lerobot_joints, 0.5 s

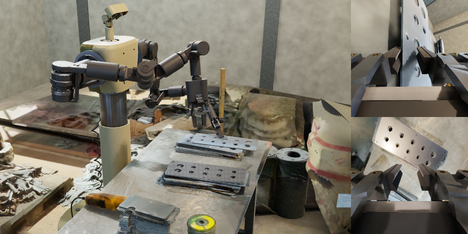R joints -8 111 48 -42 33 114 100, 472 -60 254, 13 -11 -99, -82 -57 -4, 31. L joints -84 -77 88 -108 -57 63 -14, 490 319 38, 56 -64 -54, 3 -63 78, 29. Camera 948 -1674 900, -32 88 -34, 94 34 0
{"right_j1.pos": -7.6, "right_j2.pos": 110.7, "right_j3.pos": 48.0, "right_j4.pos": -41.9, "right_j5.pos": 33.0, "right_j6.pos": 114.4, "right_j7.pos": 99.6, "right_grip.pos": 40, "left_j1.pos": -84.4, "left_j2.pos": -77.1, "left_j3.pos": 87.7, "left_j4.pos": -107.6, "left_j5.pos": -57.0, "left_j6.pos": 63.3, "left_j7.pos": -13.6, "left_grip.pos": 37}

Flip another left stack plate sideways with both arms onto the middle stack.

{"right_j1.pos": -8.2, "right_j2.pos": 110.3, "right_j3.pos": 47.8, "right_j4.pos": -42.6, "right_j5.pos": 33.2, "right_j6.pos": 114.7, "right_j7.pos": 99.7, "right_grip.pos": 42, "left_j1.pos": -84.7, "left_j2.pos": -75.7, "left_j3.pos": 84.1, "left_j4.pos": -106.1, "left_j5.pos": -66.4, "left_j6.pos": 64.5, "left_j7.pos": -11.6, "left_grip.pos": 0}
